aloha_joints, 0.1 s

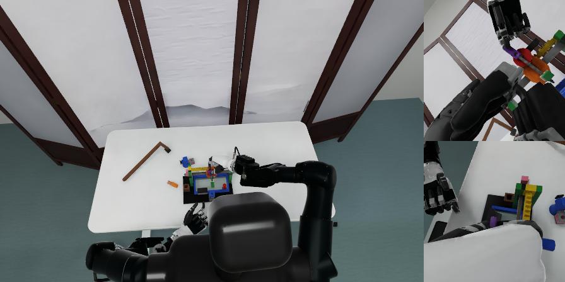R joints 105 -17 -22 92 -25 -12 -23, 420 37 184, -23 61 -76, 97 24 -9, 8, tips -18 145 183, -14 174 188, -25 143 149, -46 148 144, -68 151 138. L joints -21 34 2 -95 -38 -36 -20, 301 85 124, 81 -16 57, 34 -66 -67, 35, tips 44 114 189, 44 187 194, 49 130 149, 69 134 140, 89 138 129. Camera -104 41 1182, 57 -2 -82, -4 -100 -1
[-0.369, 0.592, 0.028, -1.658, -0.664, -0.634, -0.343, 0.36, 0.044, 0.114, 0.189, 0.044, 0.187, 0.194, 0.049, 0.130, 0.149, 0.069, 0.134, 0.140, 0.089, 0.138, 0.129, 1.841, -0.301, -0.391, 1.602, -0.433, -0.211, -0.393, 0.08, -0.018, 0.145, 0.183, -0.014, 0.174, 0.188, -0.025, 0.143, 0.149, -0.046, 0.148, 0.144, -0.068, 0.151, 0.138]

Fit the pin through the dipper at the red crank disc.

[-0.463, 0.597, 0.036, -1.609, -0.482, -0.552, -0.328, 0.33, 0.044, 0.114, 0.189, 0.044, 0.188, 0.194, 0.049, 0.130, 0.148, 0.069, 0.134, 0.140, 0.089, 0.138, 0.129, 1.841, -0.301, -0.391, 1.602, -0.433, -0.211, -0.393, 0.00, -0.018, 0.145, 0.183, -0.014, 0.174, 0.188, -0.025, 0.143, 0.149, -0.046, 0.148, 0.144, -0.068, 0.151, 0.138]
